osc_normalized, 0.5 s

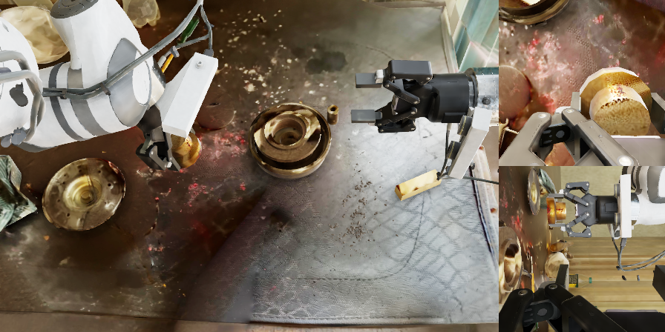R 494 -71 211, -1 100 0, 2 0 100, 84. L 468 219 110, 0 -17 -99, -96 26 -4, 68. Camera 2 -1 852, 50 11 -86, 6 -99 -10

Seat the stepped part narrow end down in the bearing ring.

[0.001, 0.122, -0.011, 0.000, 0.000, 0.000, -0.91, 0.041, -0.263, 0.110, -0.499, 0.011, 0.001, 0.38]
